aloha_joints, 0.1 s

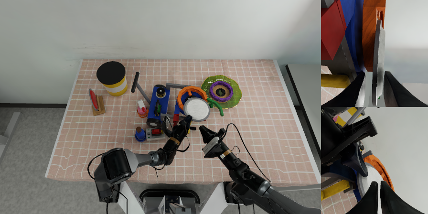R joints 41 50 -11 15 -32 -71, 238 -133 217, 85 52 -12, 36 -39 85, 3. L joints -64 107 -49 -40 -56 -70, 305 -84 164, 83 -55 -10, 8 -5 100, 20. Camera -42 36 947, 47 2 -88, 1 -100 -2
[-1.116, 1.868, -0.847, -0.700, -0.982, -1.216, 0.20, 0.711, 0.881, -0.185, 0.261, -0.552, -1.233, 0.03]

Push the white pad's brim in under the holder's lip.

[-1.153, 1.825, -0.786, -0.730, -1.006, -1.211, 0.20, 0.750, 0.976, -0.164, 0.373, -0.707, -1.498, 0.03]
